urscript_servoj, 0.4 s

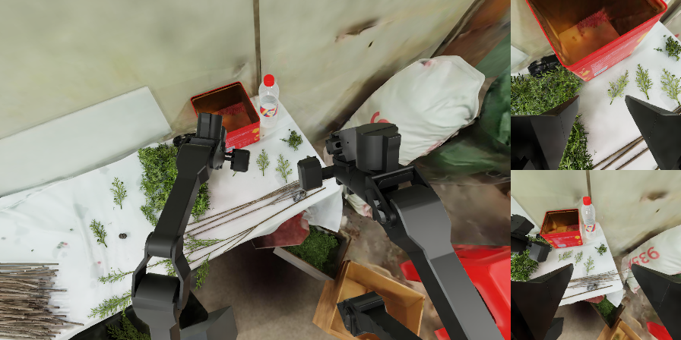R joints 0 71 73 -44 1 0, 354 -235 276, 74 -3 -67, -3 -100 1, 86. L joints -24 130 116 -47 -1 1, 511 3 109, 44 -19 -88, -41 -91 -1, 68. Camera 149 -3 769, 40 -11 -91, -28 -96 0
servoj([-0.0068, 1.2455, 1.2779, -0.7732, 0.0195, 0.0069]) # right
rq_move(0) # right
servoj([-0.4180, 2.2736, 2.0323, -0.8255, -0.0104, 0.0103]) # left
rq_move(52) # left

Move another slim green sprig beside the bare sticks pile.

servoj([-0.5039, 2.2785, 2.0389, -0.7803, 0.0062, 0.0091]) # left
rq_move(51) # left
